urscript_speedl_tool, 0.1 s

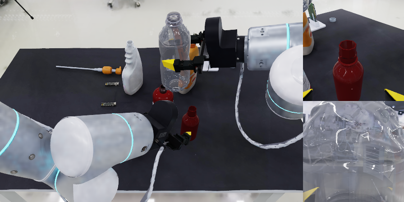R 43 382 509, -92 25 28, 26 -13 96, 73. L 60 570 403, 56 62 55, 70 0 -71, 77. Camera 689, -2 75 67, 100 2 0

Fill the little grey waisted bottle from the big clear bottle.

speedl(in_tool([0.029, -0.059, 0.151, 0.17, 0.12, 0.18]), a=5) # right
rq_move(160) # right
speedl(in_tool([-0.084, -0.052, -0.247, 0.17, 0.06, -0.11]), a=5) # left
rq_move(21) # left
